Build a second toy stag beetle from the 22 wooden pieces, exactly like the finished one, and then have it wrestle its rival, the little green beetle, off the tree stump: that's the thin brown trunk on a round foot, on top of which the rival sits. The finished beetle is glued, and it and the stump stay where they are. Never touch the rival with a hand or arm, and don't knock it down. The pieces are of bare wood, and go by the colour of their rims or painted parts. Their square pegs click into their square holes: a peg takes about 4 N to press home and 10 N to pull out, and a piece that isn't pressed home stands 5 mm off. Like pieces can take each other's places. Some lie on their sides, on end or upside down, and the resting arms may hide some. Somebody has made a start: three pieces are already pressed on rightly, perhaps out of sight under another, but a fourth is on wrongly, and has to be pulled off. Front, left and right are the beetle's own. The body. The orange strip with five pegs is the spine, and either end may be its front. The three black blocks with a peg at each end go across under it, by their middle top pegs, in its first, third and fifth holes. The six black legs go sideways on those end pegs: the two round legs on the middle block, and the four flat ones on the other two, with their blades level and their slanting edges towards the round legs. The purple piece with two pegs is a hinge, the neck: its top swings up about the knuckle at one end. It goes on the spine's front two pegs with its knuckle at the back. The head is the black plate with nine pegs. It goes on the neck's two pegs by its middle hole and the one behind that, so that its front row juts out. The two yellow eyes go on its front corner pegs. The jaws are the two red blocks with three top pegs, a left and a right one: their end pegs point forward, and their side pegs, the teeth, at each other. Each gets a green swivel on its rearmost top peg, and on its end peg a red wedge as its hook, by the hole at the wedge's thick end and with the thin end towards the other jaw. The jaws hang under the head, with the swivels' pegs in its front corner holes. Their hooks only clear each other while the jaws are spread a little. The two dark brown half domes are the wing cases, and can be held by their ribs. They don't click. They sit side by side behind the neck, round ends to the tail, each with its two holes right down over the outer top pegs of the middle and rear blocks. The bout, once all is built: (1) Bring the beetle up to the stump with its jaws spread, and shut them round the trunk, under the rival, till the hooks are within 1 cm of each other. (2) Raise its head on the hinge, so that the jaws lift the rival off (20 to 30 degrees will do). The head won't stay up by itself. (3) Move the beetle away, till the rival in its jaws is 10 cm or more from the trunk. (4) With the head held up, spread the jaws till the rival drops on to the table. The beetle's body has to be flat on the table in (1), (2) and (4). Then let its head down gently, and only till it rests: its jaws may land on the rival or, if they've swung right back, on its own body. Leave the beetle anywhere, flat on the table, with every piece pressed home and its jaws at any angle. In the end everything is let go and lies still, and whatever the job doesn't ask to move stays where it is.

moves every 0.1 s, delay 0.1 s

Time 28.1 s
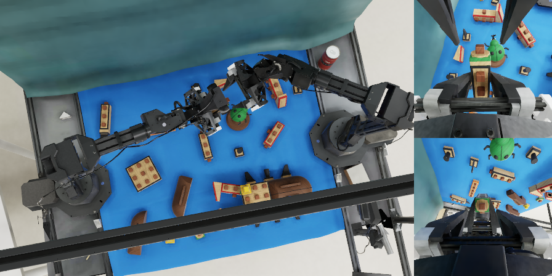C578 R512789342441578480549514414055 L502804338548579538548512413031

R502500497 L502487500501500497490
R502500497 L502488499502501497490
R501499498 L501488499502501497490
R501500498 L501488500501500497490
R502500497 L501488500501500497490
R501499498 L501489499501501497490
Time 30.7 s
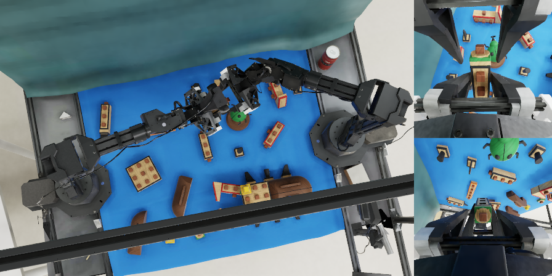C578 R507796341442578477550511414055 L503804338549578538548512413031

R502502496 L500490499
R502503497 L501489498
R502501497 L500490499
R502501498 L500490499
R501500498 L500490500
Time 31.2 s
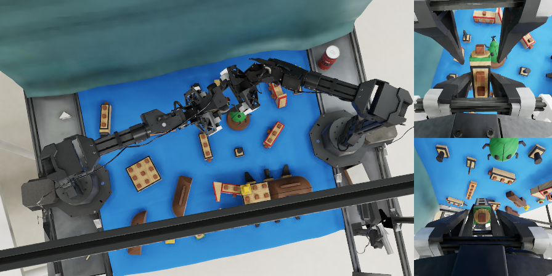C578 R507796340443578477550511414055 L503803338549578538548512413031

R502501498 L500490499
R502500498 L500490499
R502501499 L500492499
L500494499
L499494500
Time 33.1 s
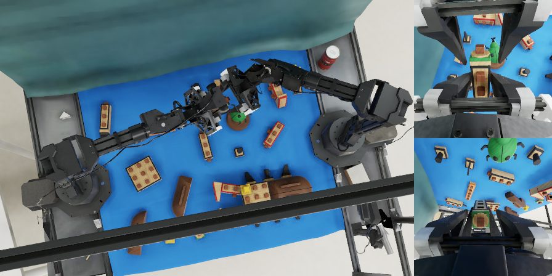C578 R508797340443579476550511414049 L503802338550578539548512413031

R500499500500500500460 L500496499
R500498499500500500469 L499496500
R500498500500500500469 L499494500
R500498500500500500469 L499494501
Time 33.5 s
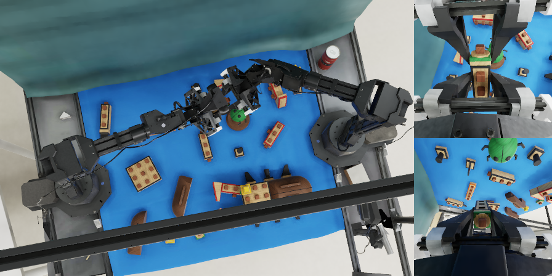C578 R508797340443579477550511414031 L503802337550577538548512413031

L499494501
R500498499 L499495501
R499497500 L499494500
L499494502
R500498499 L500495501
R500498500 L499495501
L499494500
L499494501
R499497499 L499495501
L499493501
R499497500 L499494501
R499497499 L499494501
R500498499 L500494501
R500497499 L499494502
R500498500 L499494501
L499493501
R500498500 L499493500
R500498499 L500494500
R500498499 L499494501
R499497499 L500494500
R500497499 L499495501
L500493501
R499497500 L499494501
R499497500 L499494502
R500498499 L499494501
R500497502 L498502500500500501490
R502496504501501501490 L496508499498500502490
R502495506 L494513499498499504490
R502493507501502501490 L493516499498499505490
R501489508502502502490 L491520499497499506490
R502489511502502502490 L491524499497499507490
R502487512502502503490 L489527499496499507490
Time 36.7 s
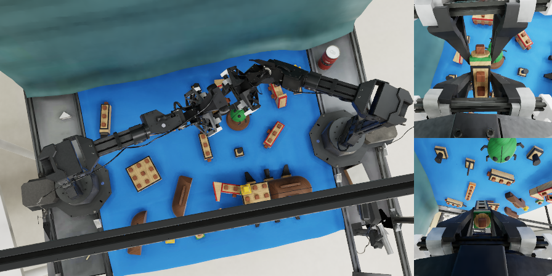C578 R508797340444579477551511414031 L503802337550578538548511413031

R502485514503503503490 L488529498496499508490
R502485515503503504490 L488529499496499508490
R503483515503503504490 L488529499496499509490
R505481515503503504490 L488528498496499509490
R506481517503503504490 L488528499496499508490
R507479518503503504490 L487527499496499508490
R508477518503503504490 L487529500496499509490
R509478519503503504490 L486529500497499509490
R508478519503504504490 L486529500497499509490
R507478520503504505490 L485530502497498509490
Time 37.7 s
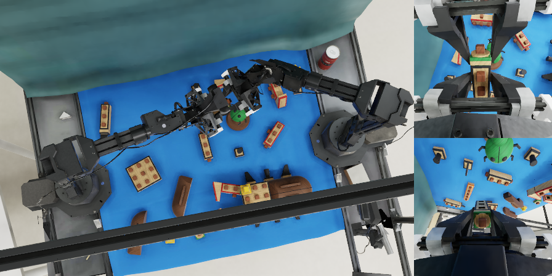C578 R509796339444579476551510415031 L504802336551577538548511413031

R506478520503504505490 L484531501496498510490
R506479520503504504490 L484531500496498510490
R506480520503504504490 L484531501495498510490
R506479519503504504490 L484530501495498509490
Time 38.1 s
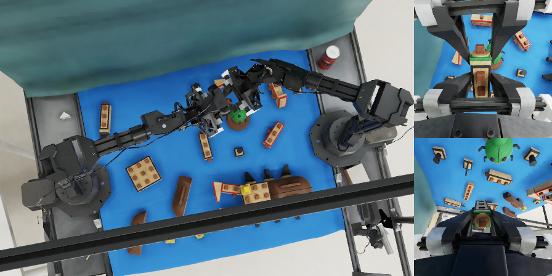C578 R509796339444579475552510415031 L504802336551577538548511413031

R506479520504504505490 L484530501496498510490
R505480521504505505490 L484530502496498510490
R505480520504505505490 L484531501496498510490
R505480520503505504490 L484531500496498510490
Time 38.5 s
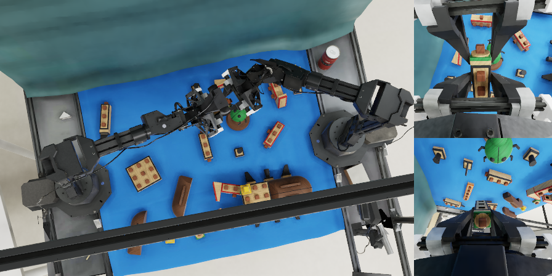C578 R509796339444579475552510415031 L504802336551577538548511413031

R505480520503504505490 L484531501496498510490
R505480520503504504490 L484531501496498509490
R503482520503505504490 L483531500495498510490
R501484520503505504490 L483531501495497510490
R502484520503505504490 L482532501495497510490
R502484520503505504490 L482534501495498511490
R502483520503505504490 L482536500495498511490
R502482521503505505490 L480537501495497511490
R503481521503505505490 L481537499494498511490
R503481522503506505490 L480540499494498512490
R503480522504505505490 L480539499494497512490
R505481522503505504490 L480538499494497512490
R505478522503505505490 L480538499494498512490
R506478523503505505490 L480539499494497512490
R506479523503505504490 L481538499494497511490
R507477524504505505490 L480538499494498512490
R507476524504505505490 L480538499494498512490
R507478524503506505490 L480538499494497512490
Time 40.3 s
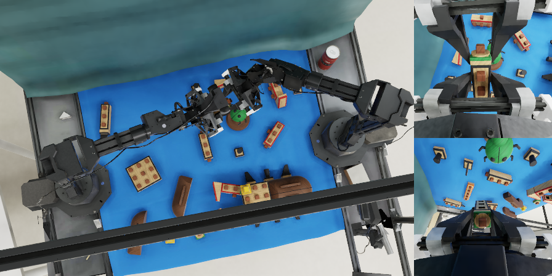C578 R509796339444579475552510415031 L504802336551577538548511413031

R506478524504506505490 L481538499495498512490
R506477524504506505490 L480538500495497512490
R506477524504505505490 L481539500495498512490
R506477524504506505490 L481538499495498512490
R506477524504506505490 L480539499494497512490
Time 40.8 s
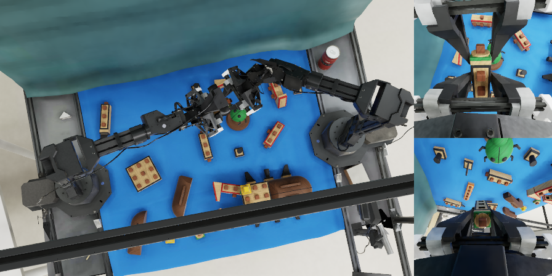C578 R509796339444579476552510415031 L504802336551577538548511413031

R506477525504506505490 L481537499494497511490
R506477524504506505490 L481539498494498512490
R506477524504505505490 L480538500494497512490
R506477524504505505490 L480539499494497512490
R506478525504506505490 L480539500494497512490
R506477524504505505490 L480538500494498512490
R506477524503506505490 L480539499494498512490
R504479524503506505490 L480540499494497512490
R502481523504506505490 L479539500494497512490
R503481524504506505490 L479541499494498513490
R503480525504506505490 L478543499494497513490
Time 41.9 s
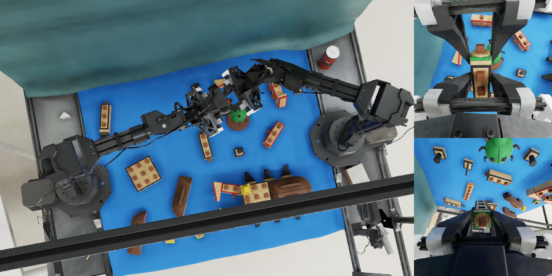C578 R509796339444579476552510415031 L504802336551577538548511413031

R504479524503506505490 L477543499494497513490
R504479524503506505490 L477543498493497514490
R503477525504506506490 L477547498493497514490
R504478526504506506490 L476547497493497514490
R504476527504507506490 L476548498493497515490
R506476527504507505490 L476547498493497515490
R506475527504506506490 L476547498493497514490
R507475527503506505490 L477547497493497514490
R507475528504506505490 L476548497493497515490
R508474528504507505490 L476548499493497515490
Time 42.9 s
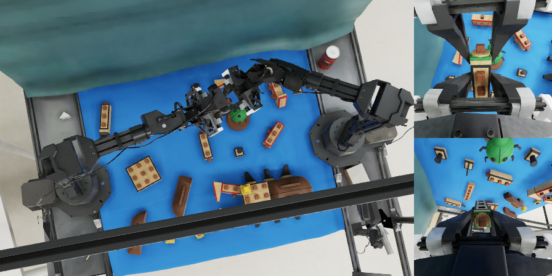C578 R509796339444579476552510415031 L504802336551577538548512413031

R507473529504507506490 L476547499493497514490
R507473528504507506490 L476546498493497514490
R507474528504507506490 L475547499493497514490
R507474529504507506490 L476547499493497514490
R507473529504507506490 L477545498493497514490
R507473528504506506490 L476547498493497514490
R507474528504506506490 L476546498493497514490
R507474528504507506490 L476547498493497514490
R507474528504507506490 L476547499493497514490
R506474529504507506490 L476547498493497515490
R506474528504507506490 L476548498493497515490
R507473528505507506490 L476546498493497514490
R506472528505506506490 L477545498493497514490
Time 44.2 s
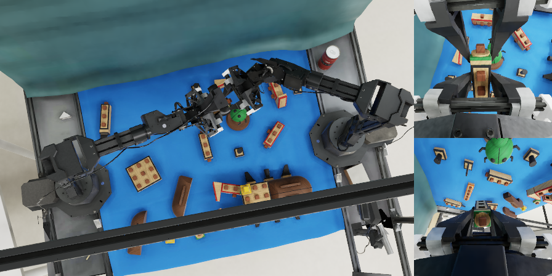C578 R510796340444579476552510415031 L504802336551577538548512413031

R506473528504507506490 L477546498493497514490
R505474527504507506490 L478544499493497513490
R500486513502503504490 L492515501498499504490
R496491504 L496508502
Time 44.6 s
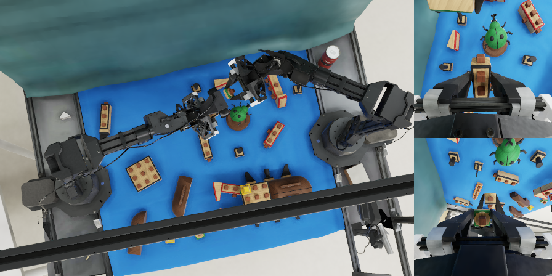C578 R512791346441578481546514413030 L498813335540585534548512413031

R497493504 L496506503
R497493504 L497507502
R497493504 L498504502
R497492504 L497504503
R497493504 L497505503
R497494504 L497505502
R497493504 L498505502
R497492504 L496505503
R504486507 L485489497499499502490
R511480510 L475472490498498502490
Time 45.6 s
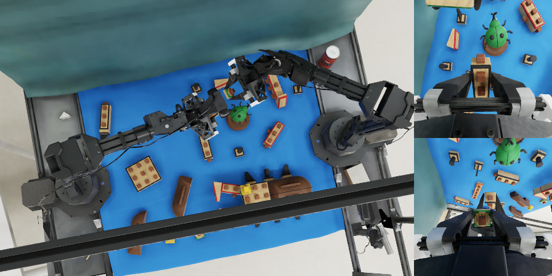C578 R512790346440578481547515413030 L498814335539586533548512413031

R505486508506493499490 L460458481496497502490
R494493506511486497490 L451452477496496501490
R477508495517476493490 L442457470495497502490
R464521487521469491490 L437462467494497503490
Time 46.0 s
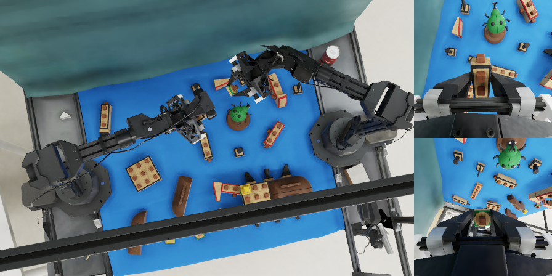C578 R513788348445581482557521420030 L485801328536588531551509414031

R456529479523463490490 L433469465493497503490
R453535475524461490490 L433477464493497504490
R453537472524461491490 L438484466494498504490
R454539469525461491490 L443490468494498503490
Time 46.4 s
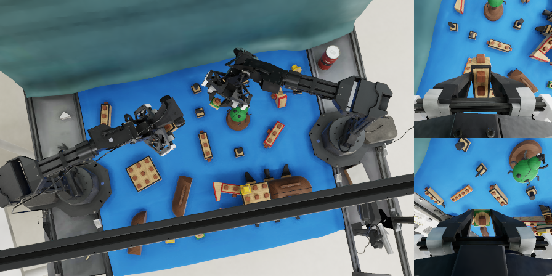C578 R500799339463592484587528460030 L462788315533591525553504416031

R455540464525461492490 L451496473494498503490
R456541461525460492490 L457499476494499503490
R458541458525461493490 L467503481495500503490
R461542456524462494490 L473505484496500503490
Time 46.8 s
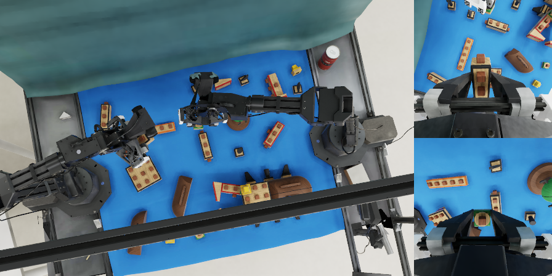C578 R485815325479598498597521515030 L446784305532592520554500416031

R468539457522466495490 L485507491497500504490
R472535460520469496490 L493508497498499503490
R479531472515478498490 L499508499499500503490
R485530481511485500490 L501508501499500503490
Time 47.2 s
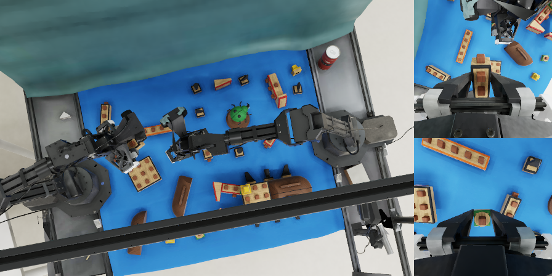C578 R476831308485598515582504557030 L440783302532593519554499416031

R490526493506492501490 L502507501
R492521502503497502490 L502507501498500503490
R494509506502499503490 L501507501499500503490
R496503506 L501507501
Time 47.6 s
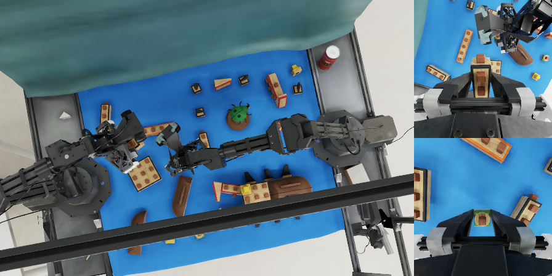C578 R474841304484597519576500565030 L440783301531593519554499416031

R498499506 L502507501
R498498505 L502507501
R499499505 L502507500498500503490
R499498505 L502507501
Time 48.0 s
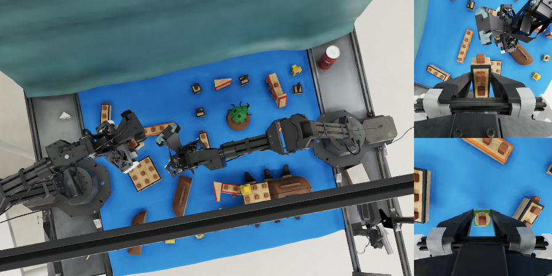C578 R473842304483596520575500566030 L440783302531593519554499416031

R498497505 L502507501
R498497506 L502507501
R498496506 L502507500
R499498504 L502507501
R499497503 L502506501
R499498504 L502507502
R499497504 L502506501
R499498504 L502507501
R499497504 L502507501
R499497504 L502507501
R498497504 L503507501
R499497503 L502507501
R499497503 L502507501
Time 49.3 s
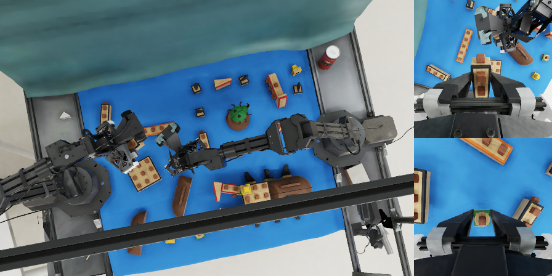C578 R473842304482596520575500566030 L440783301531593519554499416031

R499498502 L502507501
R500497502 L502507501
R499497503 L502507501
R498496503 L502507501
R499497503 L502507501
R498496503 L502507501
R499500503 L502507501
R499503504 L502507501
R500506504501502500490 L502507501
R500506506 L502507501
R501509506 L502507502
R501509503 L503507501
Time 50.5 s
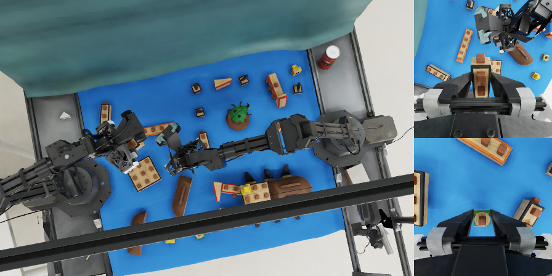C578 R473843305482596521576500565030 L440783301531593519554499416031

R501508504 L502507502
R501508504 L503507501
R500506503 L502507501
R500506503 L502508501499500503490
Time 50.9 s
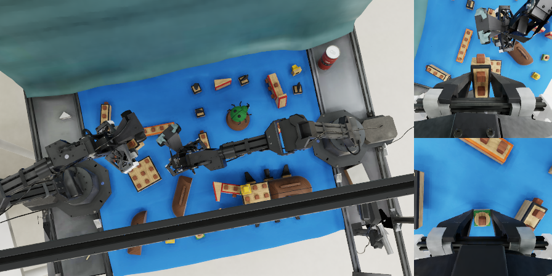C578 R473846305482596521576500565030 L440783301531593519554499416031

R500507503 L502507502
R500508503 L502506501
R499505503 L502507501
R500506503 L503506501
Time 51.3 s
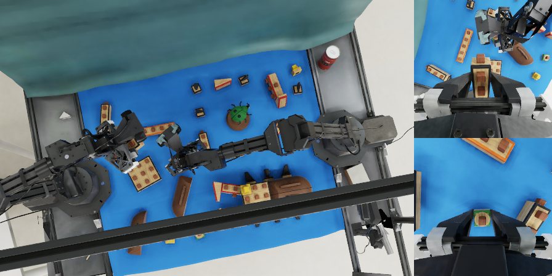C578 R473847305482596521576500565030 L440783301531593519554499416031

R501507502 L502506501
R500507503 L502507501
R500507503 L503507501
R500506503 L502507501
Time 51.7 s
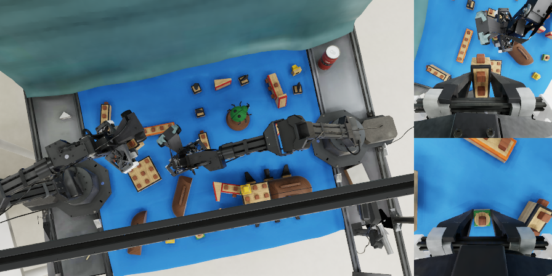C578 R473849305482596521576500565030 L440783302531593519554499416031

R500505502 L502507501
R500500500 L503506501
L502507501
L502507501
L503506501
R499501501500500500526 L502508501498500503490
R499501501500500500526 L502507502
R499499498500499500522 L502507501
R499501499500500500505 L502507501
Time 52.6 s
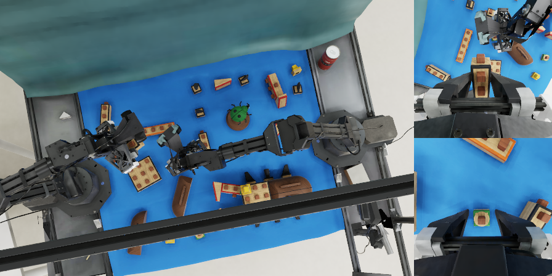C578 R473849305482596522576499565052 L440783301531593519554499416031

L502506501
L502507502
L502507502
R500502499 L502507501
L502506502
L502506502
L502506502
L503506502
L502507501
L502507501
L502507501
R501487498 L502507502
R503473496 L502506502
R504456493499500502500 L502507502
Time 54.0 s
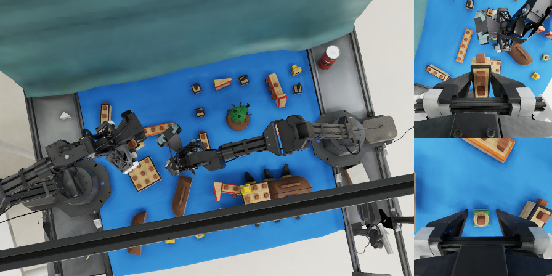C578 R474849306484596522577498564055 L440784301531593519554498416031

R504440489499499503500 L502506502
R502439504499489500500 L502507502
R504449521499479495500 L502506502
R505463542498472492500 L502506502
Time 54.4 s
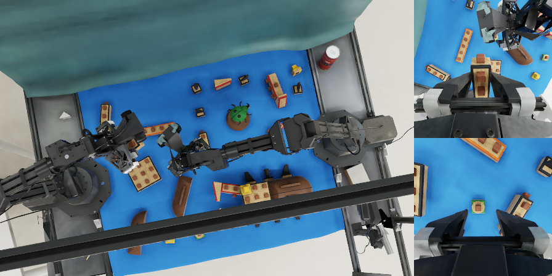C578 R477837305487597521570494571055 L440784301531593518554499416031

R507472557497469491500 L501505501
R510477561496467491500 L501505501
R513481557495465491500 L501504501
R516484551494464492500 L501504501
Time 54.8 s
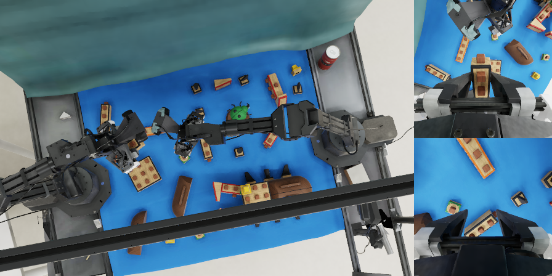C578 R480833323494599515534488593055 L440784301531593518554499416031

R518487546493465494500 L501504501
R518487542492469496500 L501505501
R517487537492471498500 L501504501
R514495529494478500500 L502504501
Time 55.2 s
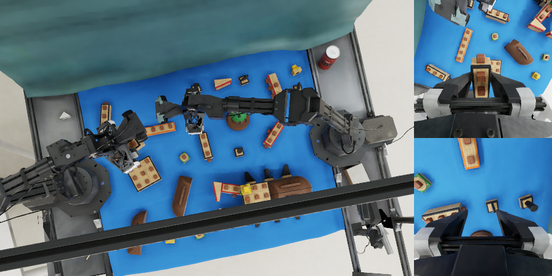C578 R486832339501600506490495599055 L440784301530593518554499416031

R510501521495483501500 L501504501
R505509510497491502500 L501505501
R502513503498496502500 L501504501
R500509498498498502500 L501504501
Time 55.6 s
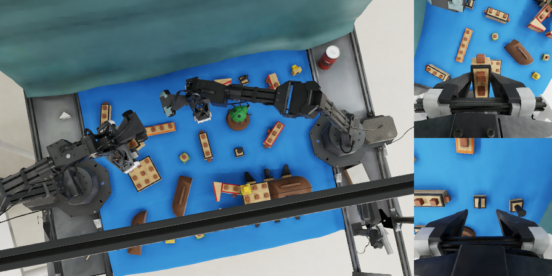C578 R489835347501600501472499596055 L440784301530594518554499416031

R502505497 L501504501
R502502497 L501504502
R502500498 L501503501
R501500499 L501504502
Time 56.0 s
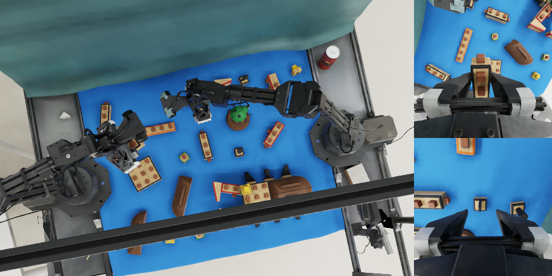C578 R489837347500600500471500596055 L440784301530594518554499416031

L501504501
L501504501
L501504501
L501504501
L501503501
L501504501
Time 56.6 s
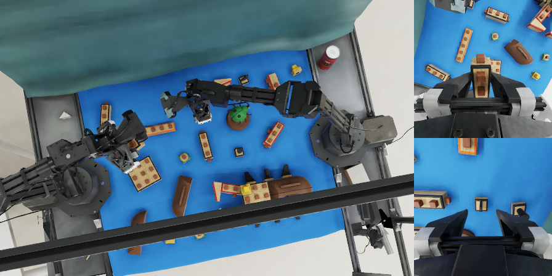C578 R489837346500600500470500595055 L440784301530594518554499416031

L501504501
L501504501
L501504501
R499497500 L502504501
L501504501
L501504501
L501504501
L500505501
L501504501
L501504501
L501504501
R499499498 L501504502
L501504501
R500499499 L501504501
R502500498501502499500 L501504501
R503502495502503497500 L501504501
R502502496502503498500 L501504501
R501504495 L501505501
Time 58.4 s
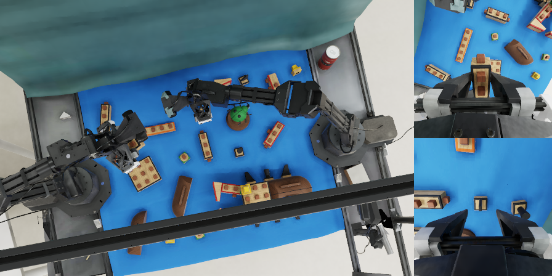C578 R490838347502600500473500596055 L440784301530594518554499416031

R499507496 L501504501
R499507498 L501504501
R500510498 L500505501
R500511498 L501504501
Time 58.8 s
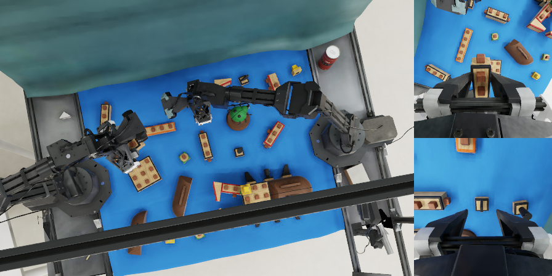C578 R490838346501600501473499596055 L440784301530594518554499416031

R500512498 L501504501
R501514498 L501504501
R502515498 L501505501
R501515497 L501505501
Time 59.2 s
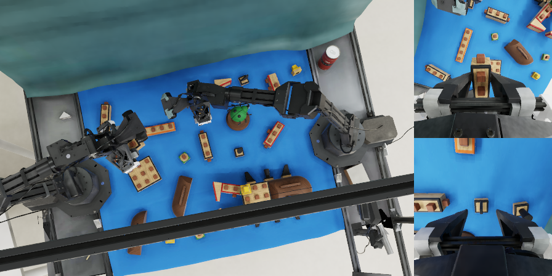C578 R489840346500600501473499596055 L440784301530594518554499416031

R502516497 L501504501
R501516497 L501504501
R502515498 L501505501
R501515497 L501504501
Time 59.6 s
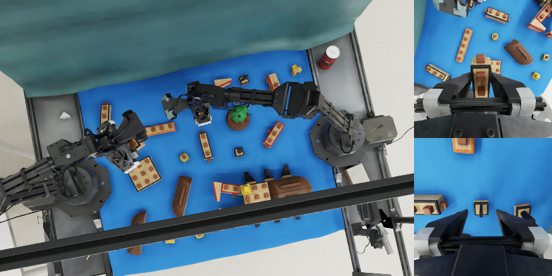C578 R489842346500600501473499596055 L440784301530594518554499416031

R502516498 L501504501
R502515498 L501504501
R502513498 L501505501
R502513498 L501505501
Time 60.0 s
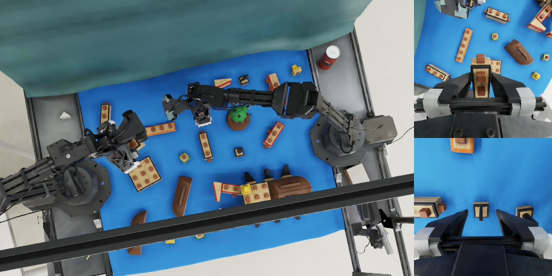C578 R489845346500600501473499596055 L440784301530594518554499416031

R502512497 L501504501
R502509497 L502504501
R501508496 L501504501
R502508497 L501504502
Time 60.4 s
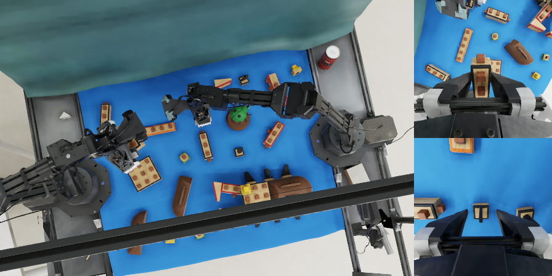C578 R489845346500600501473499596055 L440784301530594518554499416031

R502509497 L501504501
R503509498 L501504501
R501506498 L501504501
R502505498 L501504501
R501505498 L501505501
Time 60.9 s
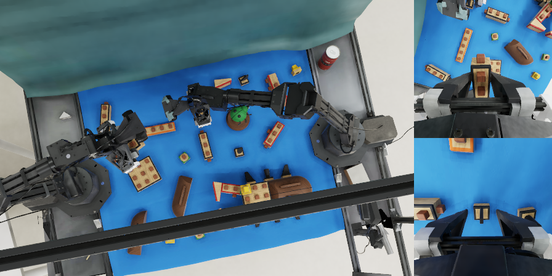C578 R489846346501600501473499596055 L440784301530594518554499416031

R501505499 L501504501
R501504499 L501504501
R500504499 L501504500
R501506499 L501504501
R500505498 L501504501
R500504498 L501504501
R500504498 L501504502
R501504498 L501504501
R501505498 L501504501
R501504499 L501504502
R500504498 L500504501
R501504498 L501504501
R501504499 L501504501
R500504498 L501505502
R501504498 L501504501
R500504498 L501504501
R501506497499500499500 L501504501
R500505497 L501505501
R500506498 L501504501
R500505500499500500500 L501503501
R500505499 L500502500
R501505501 L500502500
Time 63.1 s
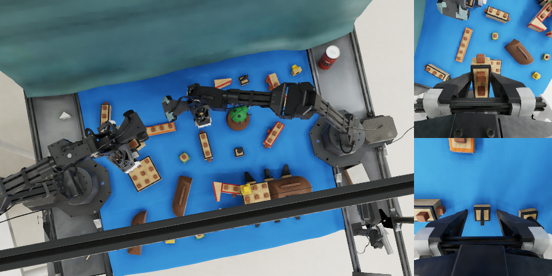C578 R489847346501600500474500596055 L441785301530594518554499416031

R501506501
R501505501
R501504500 L500502500
R502504500
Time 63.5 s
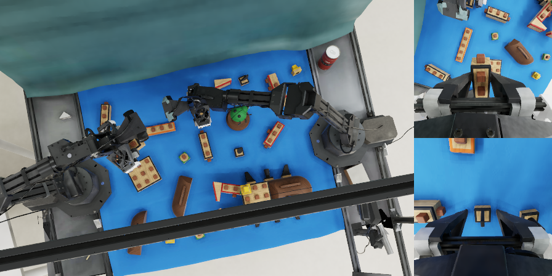C578 R489848346501600500474500597055 L441785302530594518554499416031

R500502500
R501503500
R501503500 L500502500
L500502500
R501503500
R500503500
R501504500
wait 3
R501502500
hold
hold
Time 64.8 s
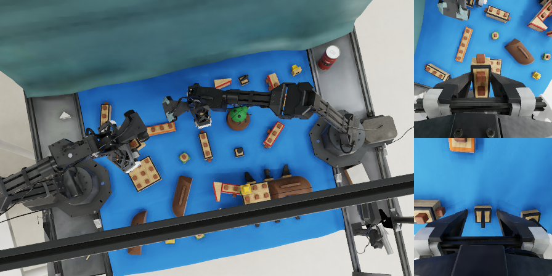C578 R489848345501600500474500596055 L441785302529594517554499416031

hold
R500501500499500499460
R500500501499500499460
R499499500500500500460
R498498502500500501470
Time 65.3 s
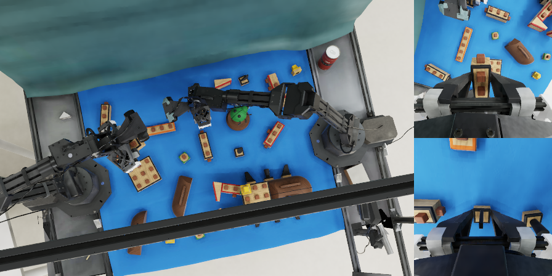C578 R490849345502600499473501596031 L441785302529594518554499416031

R498498502500500501470
R499499503500500501470
R498498502
R499498502
